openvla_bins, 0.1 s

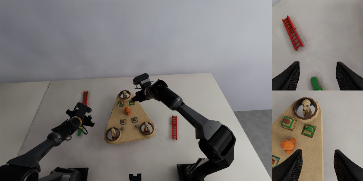R 33 25 766, -26 14 96, 88 -38 29, 44. L -302 142 837, 0 -11 99, 87 49 6, 51. Camera 887, -3 -62 -79

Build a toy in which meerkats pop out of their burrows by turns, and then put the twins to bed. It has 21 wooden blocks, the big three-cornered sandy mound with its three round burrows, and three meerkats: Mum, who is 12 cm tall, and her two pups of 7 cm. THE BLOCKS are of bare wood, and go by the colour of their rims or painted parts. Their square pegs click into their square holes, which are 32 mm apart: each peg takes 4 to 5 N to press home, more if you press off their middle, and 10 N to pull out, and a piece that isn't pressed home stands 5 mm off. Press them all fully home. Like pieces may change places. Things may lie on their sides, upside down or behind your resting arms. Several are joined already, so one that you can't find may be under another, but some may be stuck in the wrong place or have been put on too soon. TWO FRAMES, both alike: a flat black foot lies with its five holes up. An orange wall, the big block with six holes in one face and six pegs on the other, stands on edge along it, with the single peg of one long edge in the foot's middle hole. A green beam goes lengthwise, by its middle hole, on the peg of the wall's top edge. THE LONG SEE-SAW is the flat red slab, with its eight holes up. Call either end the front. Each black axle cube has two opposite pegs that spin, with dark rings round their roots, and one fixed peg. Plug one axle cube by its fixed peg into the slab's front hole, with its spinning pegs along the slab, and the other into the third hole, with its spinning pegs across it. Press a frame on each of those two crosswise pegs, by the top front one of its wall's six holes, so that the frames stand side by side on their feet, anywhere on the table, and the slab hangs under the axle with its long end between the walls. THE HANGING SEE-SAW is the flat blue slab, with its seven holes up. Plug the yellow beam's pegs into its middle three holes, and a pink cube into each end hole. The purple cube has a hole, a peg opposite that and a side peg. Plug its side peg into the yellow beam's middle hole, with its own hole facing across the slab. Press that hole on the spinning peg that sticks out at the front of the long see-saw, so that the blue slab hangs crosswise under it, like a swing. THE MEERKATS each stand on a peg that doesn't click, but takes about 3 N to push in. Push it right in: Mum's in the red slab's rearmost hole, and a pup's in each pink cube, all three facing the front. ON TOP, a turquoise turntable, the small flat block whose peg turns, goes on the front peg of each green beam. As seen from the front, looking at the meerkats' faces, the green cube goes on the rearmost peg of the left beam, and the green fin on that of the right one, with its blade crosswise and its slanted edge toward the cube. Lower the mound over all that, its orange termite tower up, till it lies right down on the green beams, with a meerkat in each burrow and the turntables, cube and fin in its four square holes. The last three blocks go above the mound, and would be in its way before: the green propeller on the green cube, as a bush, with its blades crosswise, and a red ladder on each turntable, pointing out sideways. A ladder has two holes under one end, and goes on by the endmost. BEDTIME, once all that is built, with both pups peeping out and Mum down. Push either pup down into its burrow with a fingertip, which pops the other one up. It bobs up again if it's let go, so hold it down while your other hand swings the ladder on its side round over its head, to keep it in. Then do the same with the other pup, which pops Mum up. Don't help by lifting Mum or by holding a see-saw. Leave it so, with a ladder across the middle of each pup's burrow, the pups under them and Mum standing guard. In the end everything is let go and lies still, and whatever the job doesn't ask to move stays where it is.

128 128 128 128 128 128 113 121 135 131 127 129 121 128
